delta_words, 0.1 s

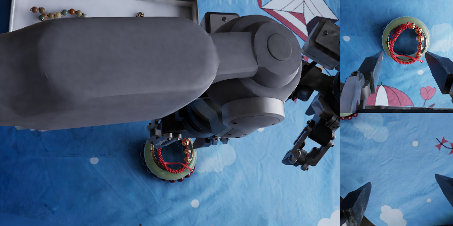R 353 751 274, 0 100 1, 48 -1 88, 87. L 181 780 260, -2 100 5, 100 2 8, 55. Camera 863, 20 91 36, 98 -21 0

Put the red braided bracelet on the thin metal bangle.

R open 1 L left 32 up 11 near 3 tipaway 0 open 8
